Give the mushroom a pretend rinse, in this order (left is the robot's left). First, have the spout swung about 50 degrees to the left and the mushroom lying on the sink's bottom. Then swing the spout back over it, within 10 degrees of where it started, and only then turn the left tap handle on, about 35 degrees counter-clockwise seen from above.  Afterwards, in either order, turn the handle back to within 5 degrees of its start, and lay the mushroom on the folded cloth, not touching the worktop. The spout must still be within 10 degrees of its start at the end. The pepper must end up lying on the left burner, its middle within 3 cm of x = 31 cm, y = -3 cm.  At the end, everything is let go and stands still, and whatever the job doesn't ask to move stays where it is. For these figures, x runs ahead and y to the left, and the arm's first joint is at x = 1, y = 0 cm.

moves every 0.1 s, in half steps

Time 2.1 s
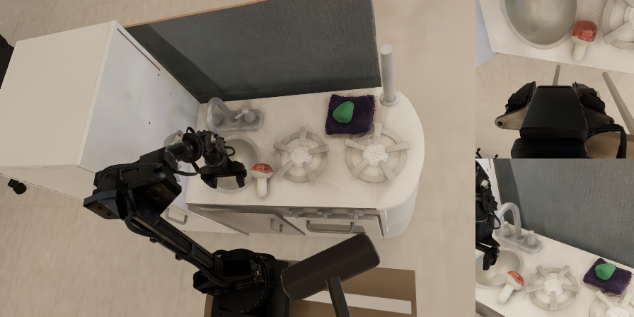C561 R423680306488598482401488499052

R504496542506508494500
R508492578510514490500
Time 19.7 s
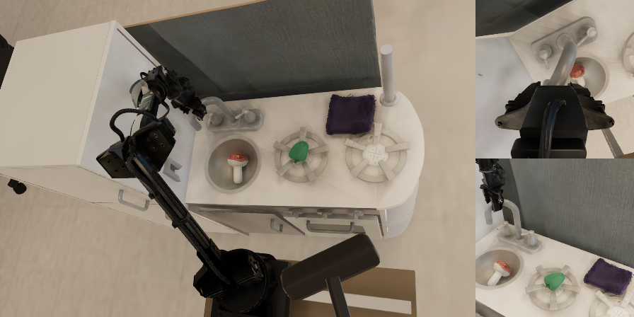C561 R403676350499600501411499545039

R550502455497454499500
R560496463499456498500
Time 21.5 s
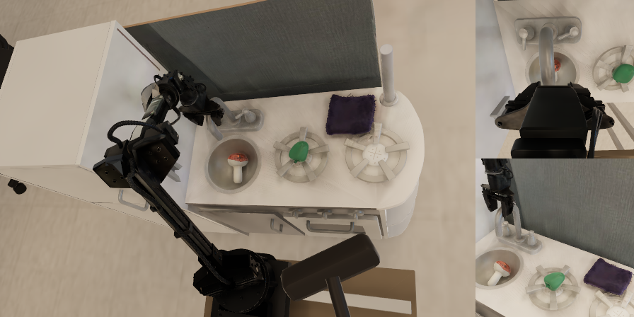C561 R414670343500600497401501511039

R459456565496474505500
R448482590490464506500
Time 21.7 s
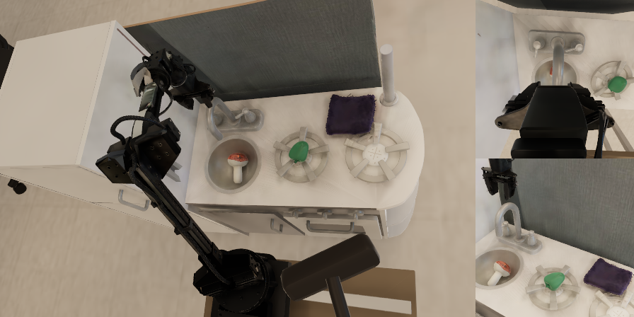C561 R411664352499600496400499500039

R444510595481456507500
R450540577485464506494
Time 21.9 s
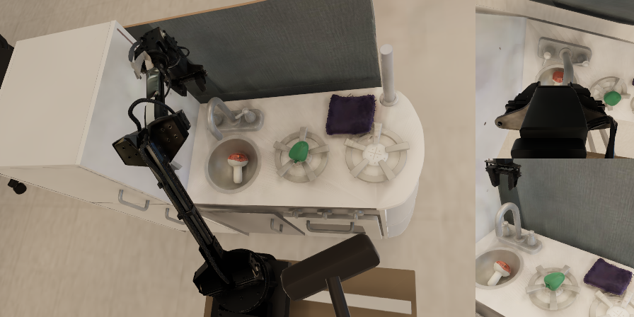C561 R406665361498599490401497486038

R455564554489472504494
R470598515492484502495
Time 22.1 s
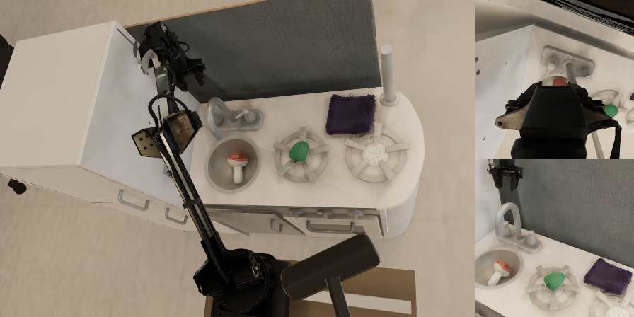C561 R403671366498599487403495478034

R480622489497494502500
R487608482
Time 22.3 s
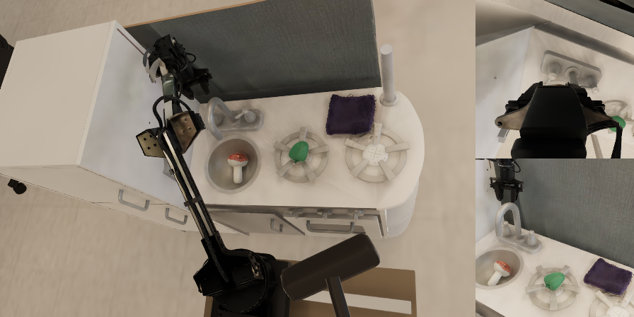C561 R403682366497599487403495477033

R490596478
R489558485
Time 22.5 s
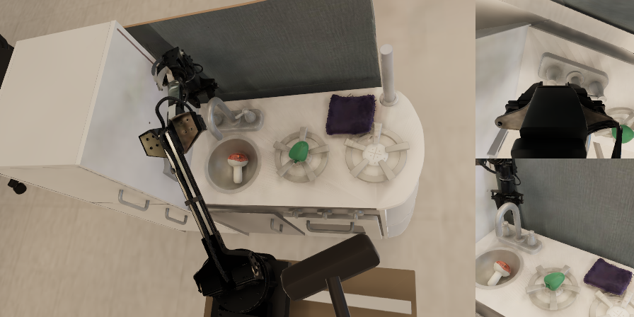C561 R402689364498599486403495477033

R490524490
R488508495
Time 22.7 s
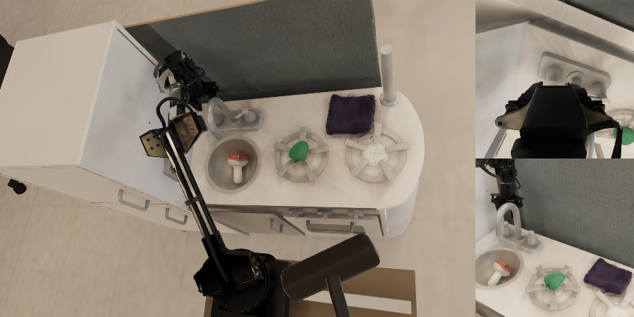C561 R402691364498599486403495477033

R490506499
R487504498
R489504497
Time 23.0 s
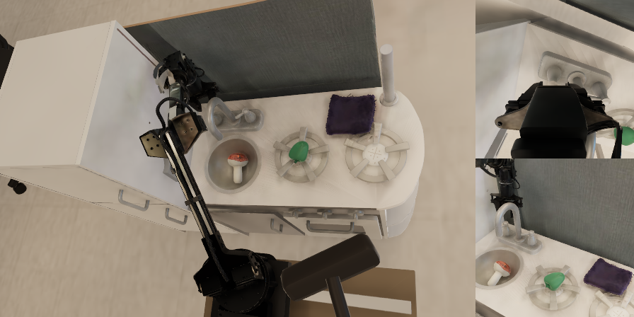C561 R402691364498599486403494477033

R493504500
R495504499
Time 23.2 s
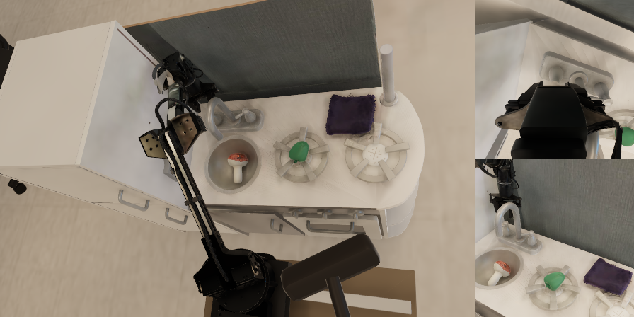C561 R401691363498599486403494476033

hold
hold
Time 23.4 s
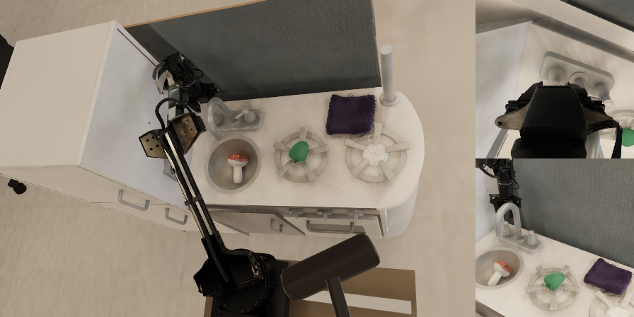C561 R401691363498599486403494476033

hold
R502516499
R502532496
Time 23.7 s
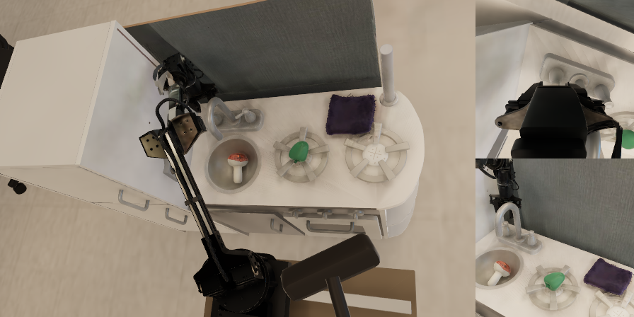C561 R401693364497599487403494476033

R503538494
R502534492
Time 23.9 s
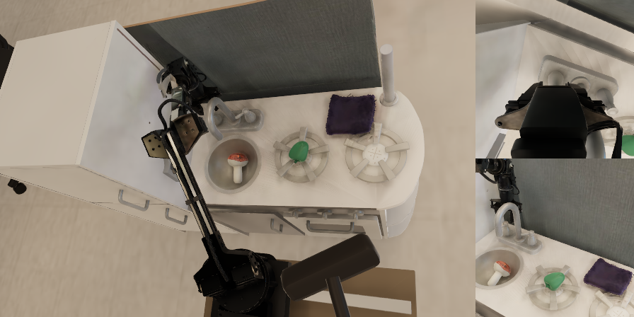C561 R401696363497599487403494476033

R502520492497500499494
R503508494497500499494
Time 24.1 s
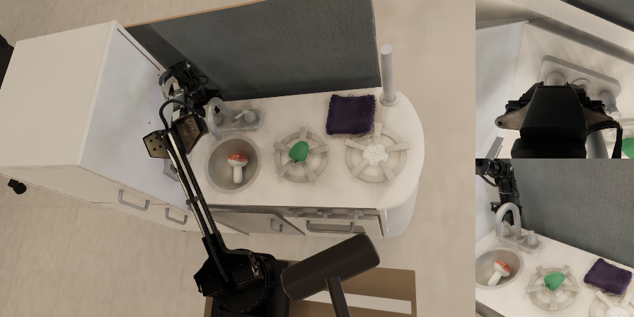C561 R401698363498599486403494476029

R501502497500500500488
R501502497500500500488
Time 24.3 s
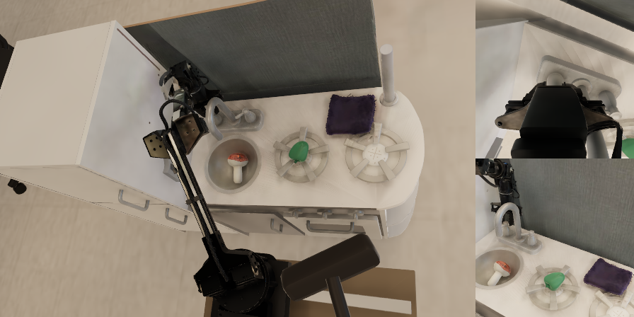C561 R401699363497599486403494476020

R499500498500500500488
R502500499499498498490
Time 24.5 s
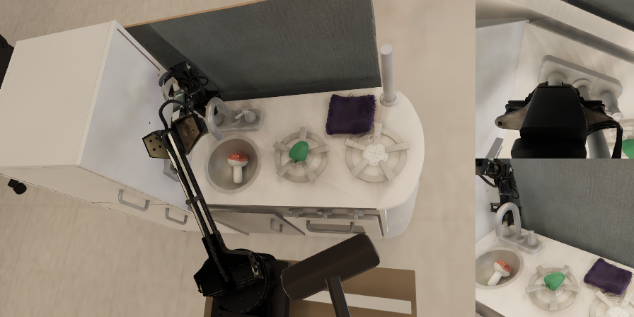C561 R401699363497599486403494476017

R503500501500500500490
R502498499498500501494
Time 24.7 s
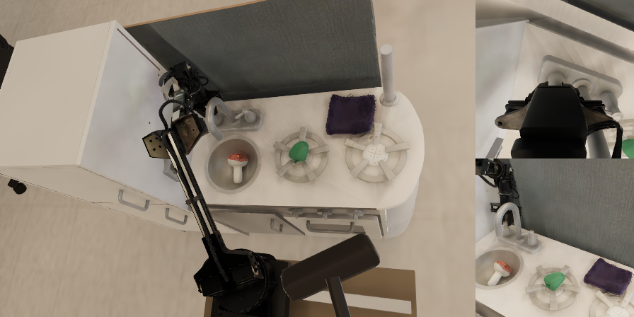C561 R401699363497599486403494476017

R503500501500500500494
R500500500500484500494
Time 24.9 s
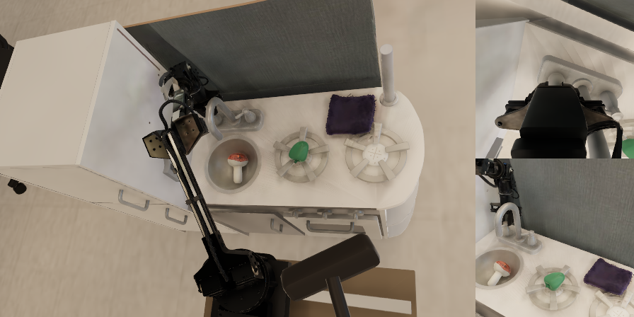C561 R401699363497599486404494474017

R499500498500468500504
R497500499500458500500
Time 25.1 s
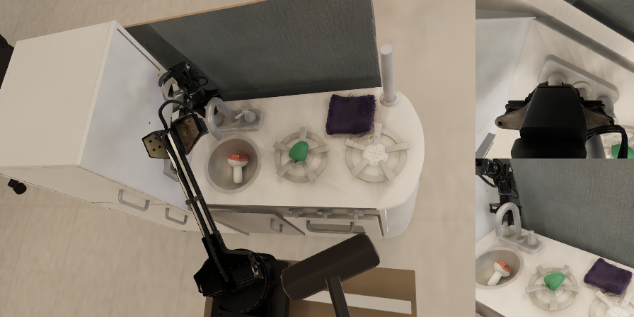C561 R401699363498599487408493461017

R497500499499452498500
R496502498499450498500
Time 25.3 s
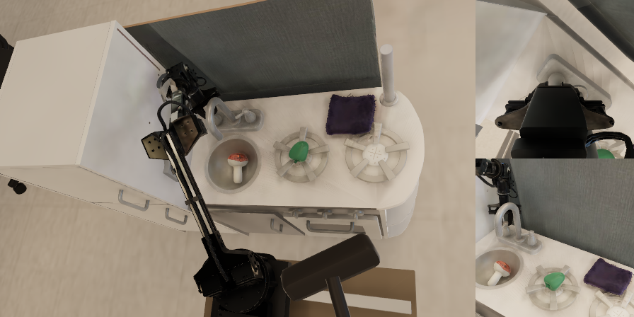C561 R401699363500599487417493444017

R497504495498450497500
R500504496498460497500
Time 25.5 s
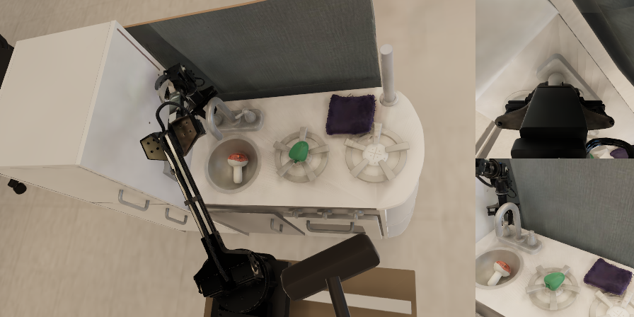C561 R400699363503599487428493431017

R500502496499470498500
R500504496499484498500
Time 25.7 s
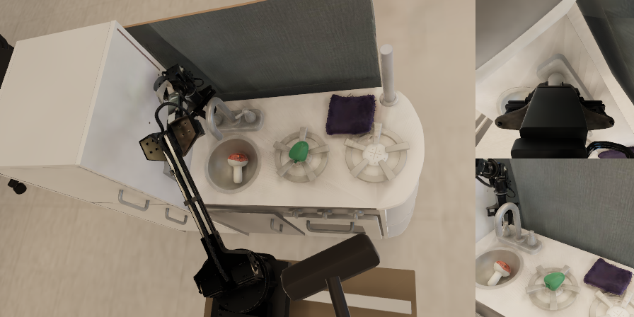C561 R400699363504599488435493424017

hold
hold
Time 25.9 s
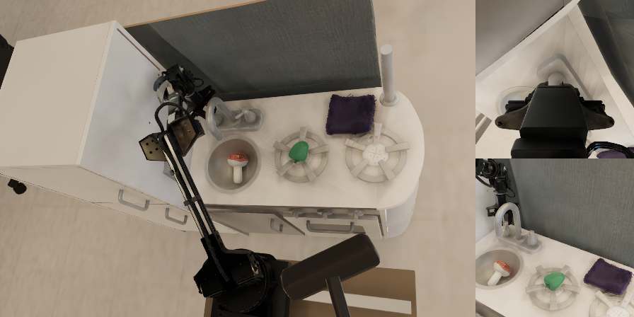C561 R400699363504599488435493424017

hold
R499500503501516497500
R502500503501532497500
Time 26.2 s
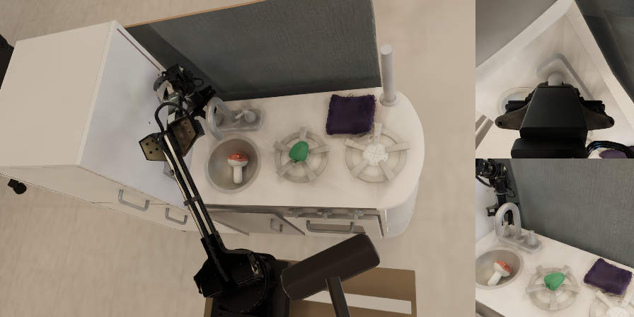C561 R400699363504599488431494428017

R502502499499548498500
R502504499498556501500
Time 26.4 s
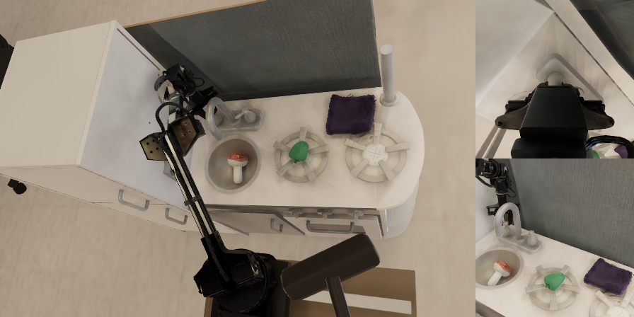C561 R401699363503599487419495441017

R504502500498558501500
R504502500498558501500
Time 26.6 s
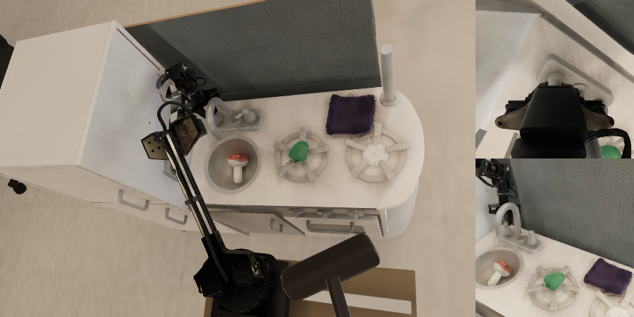C561 R401699363501599486409495459017

R503500501499546503500
R503500501499536503500
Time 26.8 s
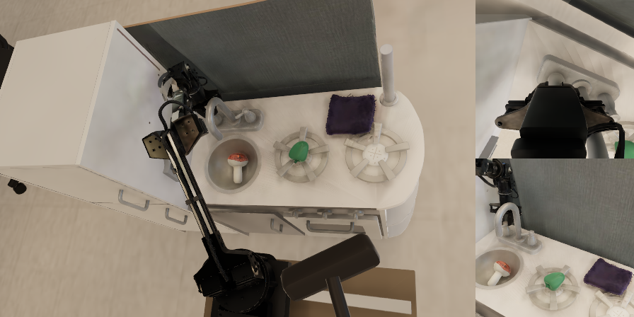C561 R401699363499599486404495472017

R502500499498520501514
R499498498499508503512
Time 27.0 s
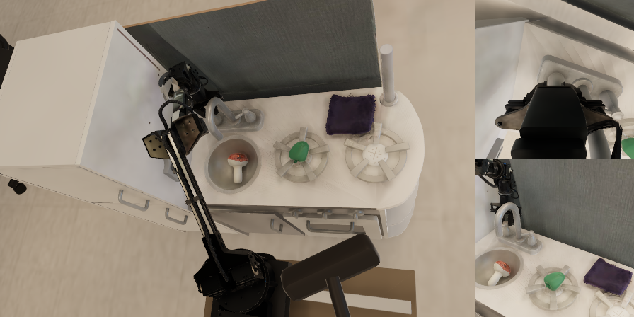C561 R401699362498599486403494477025

R500500500499504503507
hold
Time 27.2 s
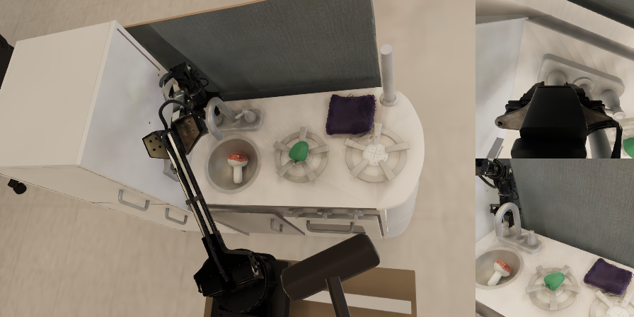C561 R401699362498599485403494477028

hold
R499496503
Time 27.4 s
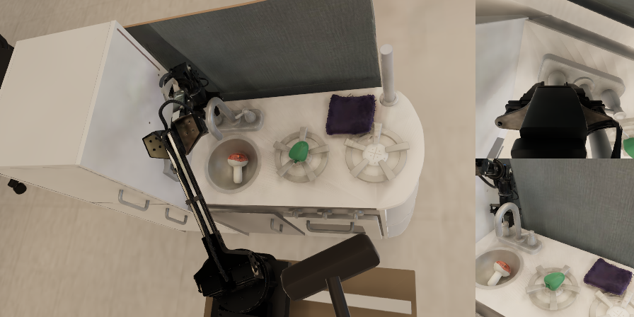C561 R401699362497599485403494477028

R499496503
hold
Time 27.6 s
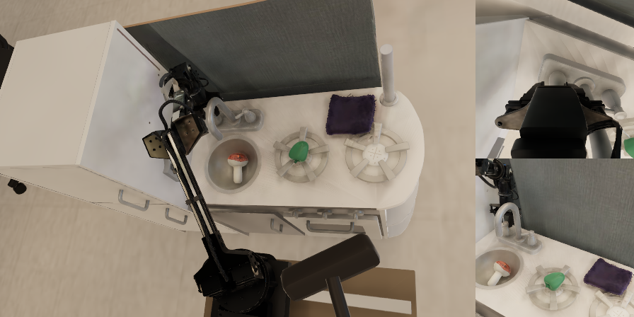C561 R401699362497599485403494477028

hold
hold
R501462506
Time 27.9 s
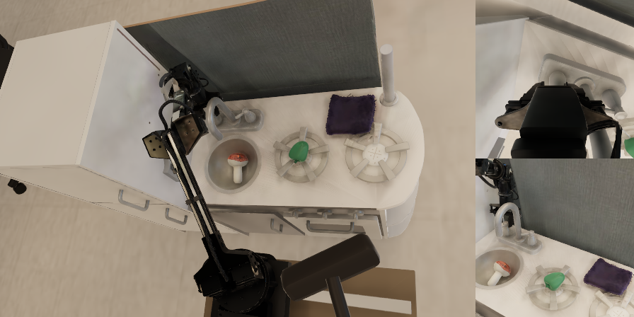C561 R401699362497599485403494478028

R503426512
R503388521
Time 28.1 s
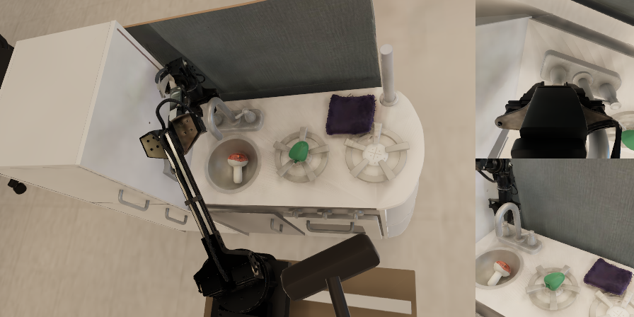C561 R401692362497599483403493478028

R506366527
R508372514506504499513
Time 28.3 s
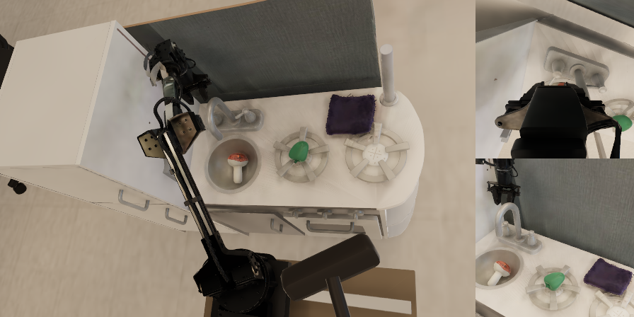C561 R401679365496599484403493478031

R509394495508508498513
R513430444507514496507
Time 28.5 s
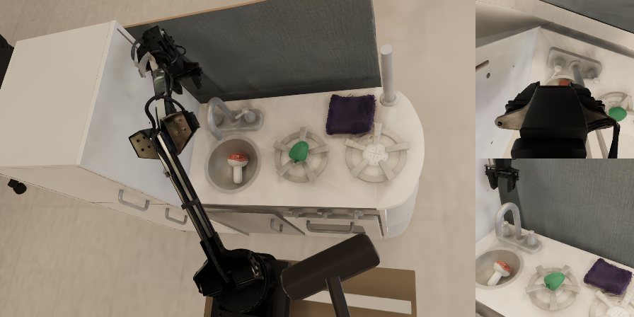C561 R401669363495599488402493483040

R517470398508520493500
R517484374510524494500
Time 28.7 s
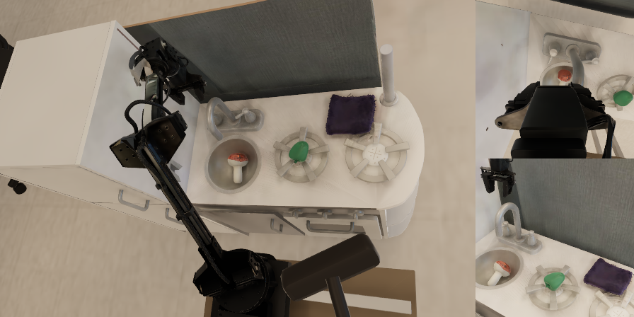C561 R404668353496599490400496494041

R515484362512524493500
R511504368513520495500
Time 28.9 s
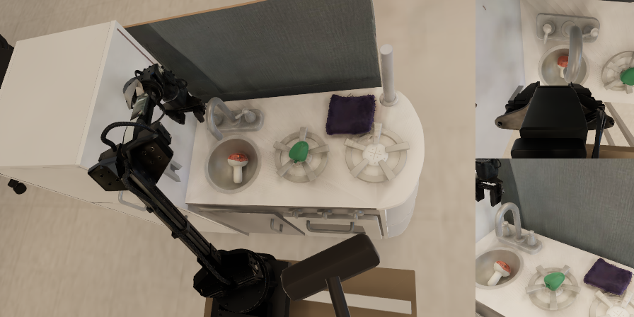C561 R406668339498600495400498504041

R514526376511520496500
R516570412505512497500
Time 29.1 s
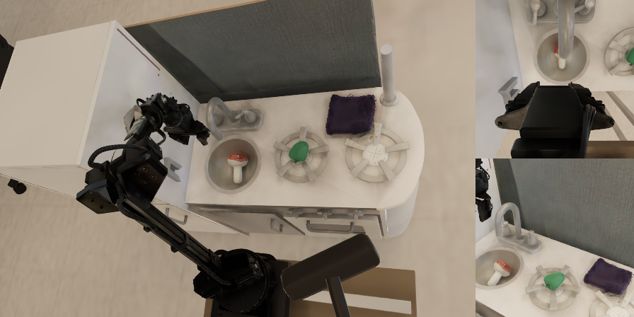C561 R407672329498600500401498512041

R512602445503502498500
R512624470
